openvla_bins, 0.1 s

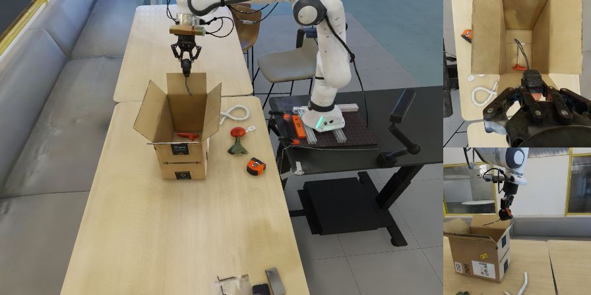R -162 -377 1277, -7 87 48, -100 -6 -2, 36. Camera 1104, 0 -67 -74

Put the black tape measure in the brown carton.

128 131 127 129 128 128 1
